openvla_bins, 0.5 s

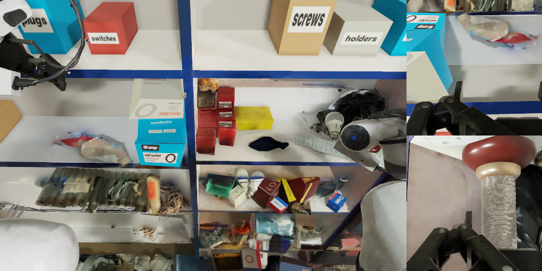R 634 -23 881, 70 -8 71, -63 -55 55, 64. L -357 -108 544, 0 31 95, -100 -3 0, 88. Camera 1035, 0 -72 -69

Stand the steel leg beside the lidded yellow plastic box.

128 128 128 128 128 128 185 128 128 128 128 128 128 255
